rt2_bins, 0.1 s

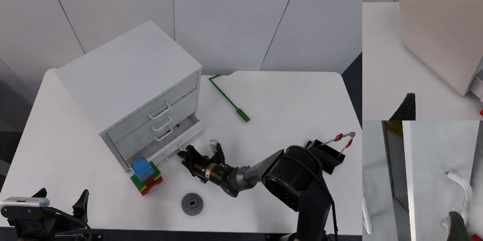R 285 0 73, 54 64 -54, -44 -34 -83, 35. L 113 295 293, 86 -4 -51, -4 -100 1, 99. Camera -11 6 892, 48 0 -88, -1 -100 -1

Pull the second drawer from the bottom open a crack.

0 127 127 129 128 128 128 163 128 128 128 128 128 128 0
